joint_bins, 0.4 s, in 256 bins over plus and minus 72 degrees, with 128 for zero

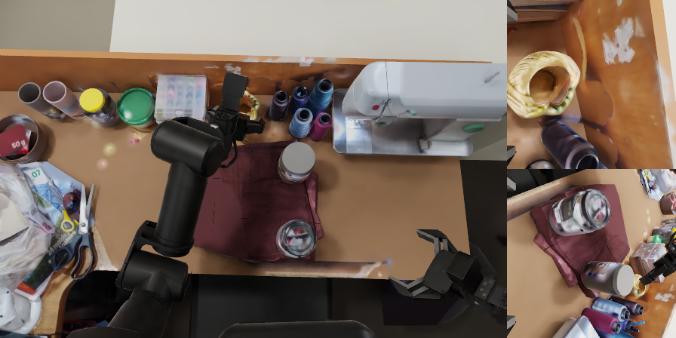R joints 16 -122 61 -135 -43 -37 -10, 191 -270 217, 43 63 -65, 82 -57 0, 107. L joints -24 2 -16 -100 21 82 15, 532 82 117, 55 -15 -82, -26 -96 0, 106. Camera 195 38 993, 22 0 -98, 2 -100 0

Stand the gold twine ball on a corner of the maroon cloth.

128 128 128 128 128 128 128 255 122 128 123 152 125 110 124 254
